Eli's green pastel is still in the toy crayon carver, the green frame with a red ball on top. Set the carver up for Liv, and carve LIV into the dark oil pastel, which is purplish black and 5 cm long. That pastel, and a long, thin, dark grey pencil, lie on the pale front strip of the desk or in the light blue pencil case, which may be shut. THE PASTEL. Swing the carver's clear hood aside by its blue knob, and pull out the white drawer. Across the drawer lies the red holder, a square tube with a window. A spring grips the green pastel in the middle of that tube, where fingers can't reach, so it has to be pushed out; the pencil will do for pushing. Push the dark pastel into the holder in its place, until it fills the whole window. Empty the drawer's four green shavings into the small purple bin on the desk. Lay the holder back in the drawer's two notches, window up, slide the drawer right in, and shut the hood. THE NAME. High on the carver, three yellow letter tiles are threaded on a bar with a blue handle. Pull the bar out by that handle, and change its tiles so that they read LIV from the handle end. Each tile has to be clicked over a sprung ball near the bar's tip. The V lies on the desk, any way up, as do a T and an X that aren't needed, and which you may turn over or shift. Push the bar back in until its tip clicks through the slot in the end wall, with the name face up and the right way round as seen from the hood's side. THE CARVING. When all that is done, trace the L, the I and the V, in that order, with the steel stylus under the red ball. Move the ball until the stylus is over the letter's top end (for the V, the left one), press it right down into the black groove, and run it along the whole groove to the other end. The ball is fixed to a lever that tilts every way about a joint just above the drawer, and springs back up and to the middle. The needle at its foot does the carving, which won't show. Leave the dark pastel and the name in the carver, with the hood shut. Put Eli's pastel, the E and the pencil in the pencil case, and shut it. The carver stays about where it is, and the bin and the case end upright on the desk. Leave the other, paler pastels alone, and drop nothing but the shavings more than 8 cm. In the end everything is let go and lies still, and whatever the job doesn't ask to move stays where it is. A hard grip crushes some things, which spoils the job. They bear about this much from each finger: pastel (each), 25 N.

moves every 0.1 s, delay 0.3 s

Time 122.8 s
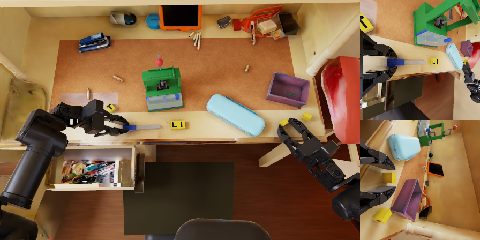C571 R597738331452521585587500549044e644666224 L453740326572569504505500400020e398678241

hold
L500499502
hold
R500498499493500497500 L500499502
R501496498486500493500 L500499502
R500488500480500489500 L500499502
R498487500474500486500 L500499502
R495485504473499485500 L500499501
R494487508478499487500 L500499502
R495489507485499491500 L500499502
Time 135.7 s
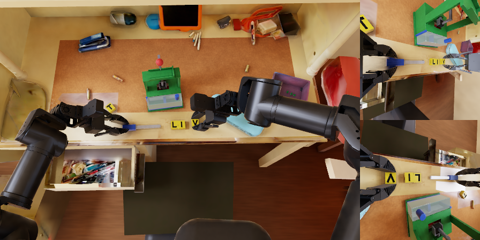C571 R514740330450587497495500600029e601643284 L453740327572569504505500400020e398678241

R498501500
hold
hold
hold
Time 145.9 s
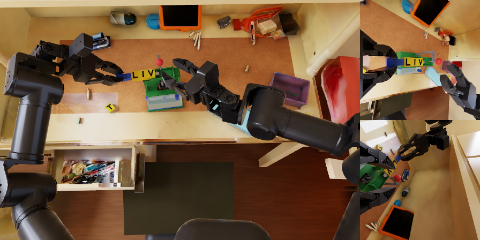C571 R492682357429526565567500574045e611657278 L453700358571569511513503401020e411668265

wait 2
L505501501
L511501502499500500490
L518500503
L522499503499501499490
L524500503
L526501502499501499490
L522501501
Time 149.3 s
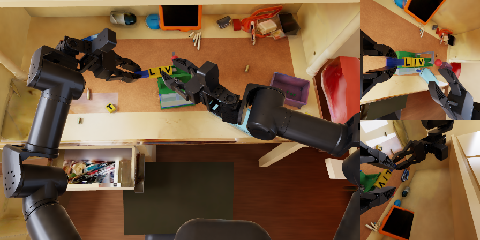C571 R492682357429526565567500574045e611657278 L468701361571570510515500401020e417668269

L505501499
L505501499
L506501499
L506502499
L506504500
L507505501
L506505500
L505504499
L505504499
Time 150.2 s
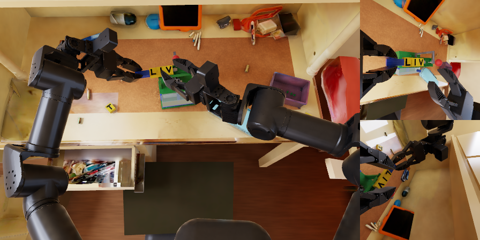C571 R492682357429526565567500574045e611657278 L469701361571570510514500401020e417669270

L505504499
L505503499
L505503499
L505504499
L505504499
L503502499
L501500499
L499499500
L498497500
L498498500
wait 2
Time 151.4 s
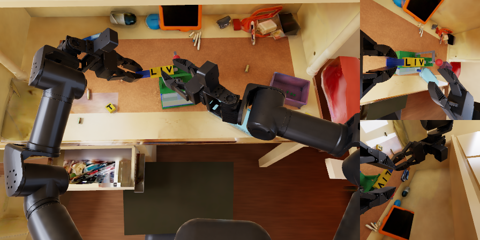C571 R492682357429526565567500574045e611657278 L469701361571570510514500401020e418668270

hold
hold
R506505494498508499483 L500498500500500502490
R512510489495516498483 L500497500500499503490
R517523483492523497486 L501495500500499504490
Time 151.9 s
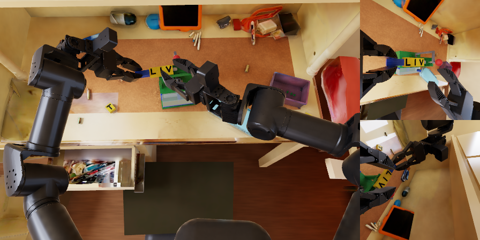C571 R492682357429526565567500574045e611658278 L468701361571570510513500401020e417668270

R523531486491529496494 L500496500500500504490
R525545487490529496500 L501497500
R529552493490528496500e478541496
R529555504492521497500e485540491
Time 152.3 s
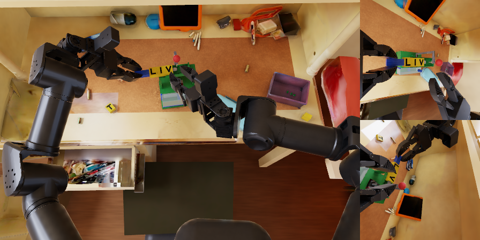C571 R500689355452534581586501551030e609661277 L468700361568573510514500401020e417667270

R526551514494514499500
R521535521497508499500
R512522521499503499500
R505509513
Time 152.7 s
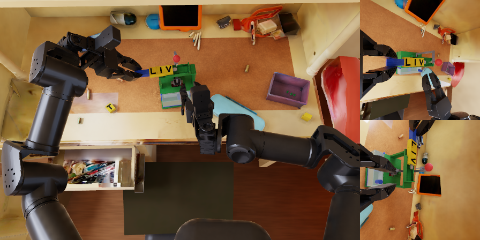C571 R511708354483545588598500519029e603674276 L468699361567573510514500401020e417667271

R502504504 Le497496499
Le497496499
hold
hold
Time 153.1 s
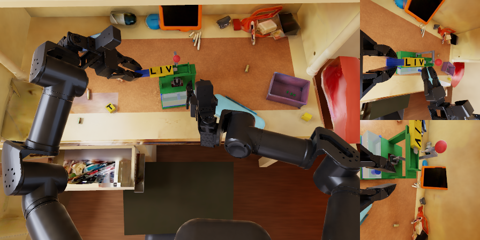C571 R515716361488547588599500514029e601676276 L469699361567573510514500401020e417666271

hold
hold
hold
hold
hold
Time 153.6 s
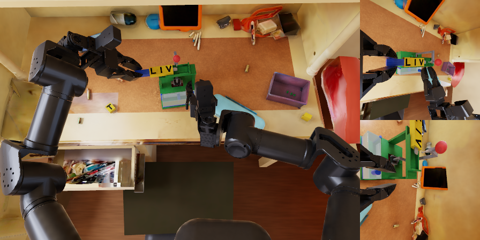C571 R515716361488547588599500514029e601676276 L469699361567574510514500401020e417666271

hold
R499504507
R498508514
R499510517
R499509517
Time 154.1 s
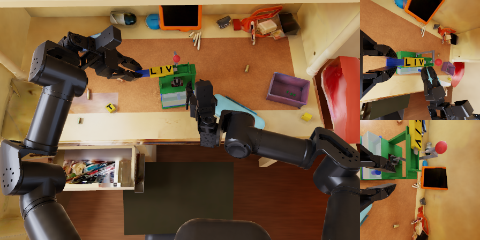C571 R515716361488547587599500514029e601676276 L469699361567574510514500401020e417665271

R500508516
R500507515
R500503509500501500472
R500500503500500500472
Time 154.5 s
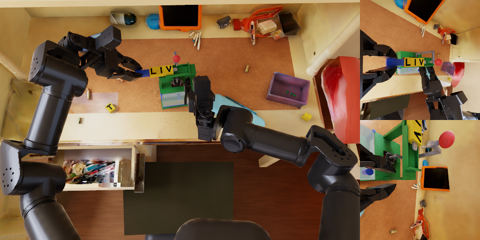C571 R514721368487547587599500514029e597677277 L469699361567574510514500401020e417665271

R500498501500500500480
R500498501500500500495
R500498501500500500495
R500498501500500500495e500503498
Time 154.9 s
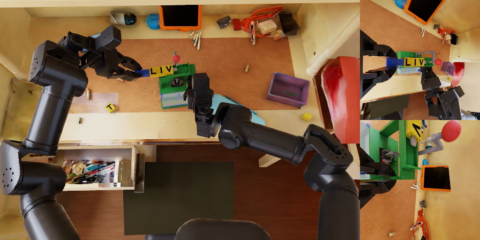C571 R514722370488547587599500514006e595678277 L469699361567574510514500401020e417665271

Re500504498
hold
hold
hold
R499499500
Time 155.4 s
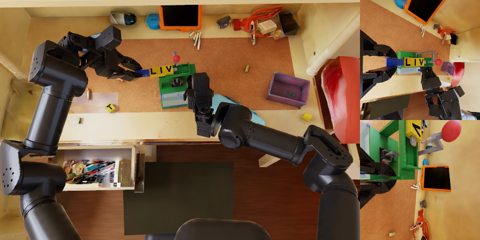C571 R514722370488547587599500514006e595678277 L469699361567574510514500401020e417665271

R498499500
R497499500
R496499500
R496499500
R495499499
R495499499
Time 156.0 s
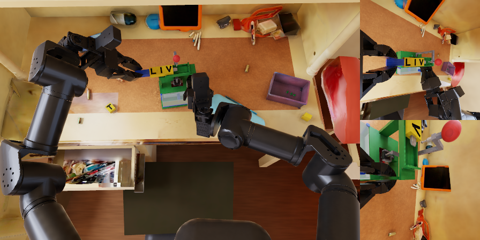C571 R513722370488547587599500513006e595678277 L469699361567574510514500401020e417665271

R494499499
R493499499
R492499498
R492499498
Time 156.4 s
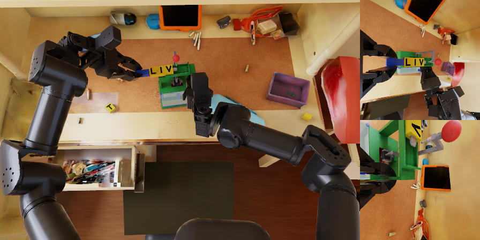C571 R513722370489547587599499513006e594678277 L468699361567574510514500401020e417665271

R492499498
R491499498
R491499497
R490499497
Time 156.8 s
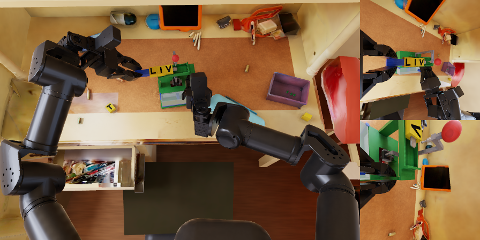C571 R513722370489547587599499512006e593679277 L468699361567574510514500401020e417665271

R490499497
R490499497 L500501500
R490499497
R490499497 Le496496499
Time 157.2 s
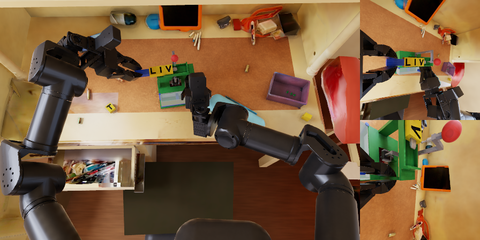C571 R512722370490547588599499512007e593679278 L468699361567574510514500401020e417665271

R490499497 Le496496499
R490499497
R491499497
R491499497
